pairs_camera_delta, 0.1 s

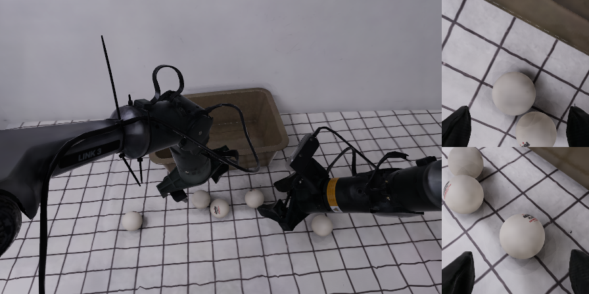R 103 101 583, -61 18 77, 56 -59 58, 62. L -43 77 583, 4 51 86, 83 -49 25, 65. Camera 551, -4 -69 -73

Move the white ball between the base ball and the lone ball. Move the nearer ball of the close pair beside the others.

R: position x=-9 y=+3 z=+15 grip=+1 | L: position x=+0 y=+13 z=+12 grip=-1
